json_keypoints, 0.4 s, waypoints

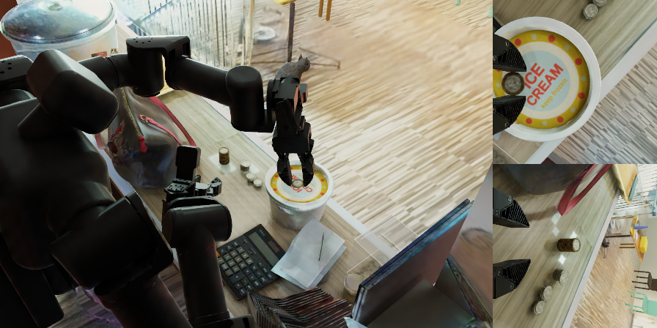R 356 75 65, 67 55 -50, 64 -77 0, 39. L 497 -114 137, 11 -11 -99, 64 -75 16, 29. Camera -88 -688 936, 44 59 -68, 79 -61 -1
{"right": {"points": [276.1, 9.2, 125.4, 337.2, 98.2, 65.2, 375.1, 52.7, 65.5]}, "left": {"points": [483.7, -100.7, 255.7, 512.8, -132.4, 141.0, 481.3, -95.3, 133.3]}}

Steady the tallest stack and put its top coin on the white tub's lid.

{"right": {"points": [275.2, 9.1, 128.0, 335.9, 98.9, 68.3, 374.5, 52.4, 68.3]}, "left": {"points": [483.1, -103.1, 253.4, 510.8, -133.7, 138.4, 481.6, -99.2, 131.3]}}
